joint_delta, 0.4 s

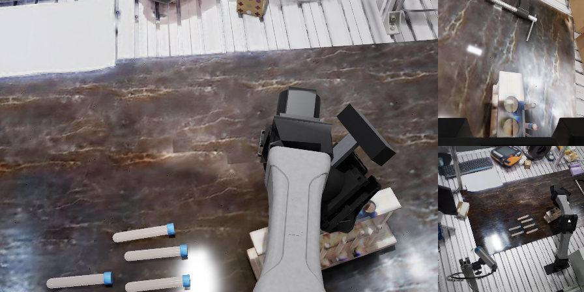R joints -15 132 119 -67 44 51, 424 -205 82, -4 -70 -71, -93 -23 29, 34. Camera 149 6 805, 50 -5 -86, -9 -100 0

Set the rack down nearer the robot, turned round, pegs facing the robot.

R484531548464522582466
